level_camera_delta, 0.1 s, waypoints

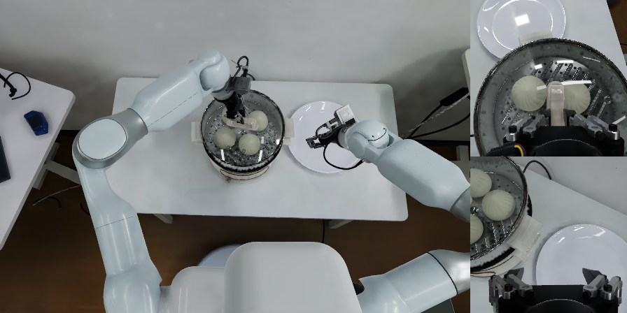R 271 1094 445, -21 89 40, 88 0 48, 90. L 21 1076 489, 29 95 -7, -20 -1 -98, 20. Camera 1345, -1 95 32, 100 1 0

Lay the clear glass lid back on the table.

R500500500500500500501 L500479502501501499480
